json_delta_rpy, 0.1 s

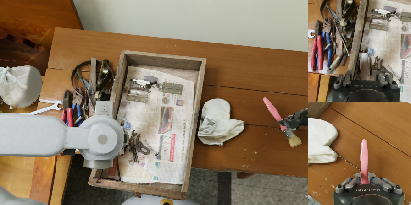R 411 -325 81, 22 15 -96, 55 -84 0, 18. L 283 209 114, 25 7 -97, 11 -99 -5, 51. Camera 89 61 951, 36 4 -93, 12 -99 0

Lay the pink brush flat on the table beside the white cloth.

{"right": {"position": {"x": 0.2, "y": -4.6, "z": -13.4}, "rotation": {"roll": 0.0, "pitch": 0.0, "yaw": 0.6}, "grip": 0.00}, "left": {"position": {"x": -3.2, "y": -3.7, "z": -6.4}, "rotation": {"roll": 0.1, "pitch": 1.1, "yaw": 1.5}, "grip": 0.48}}
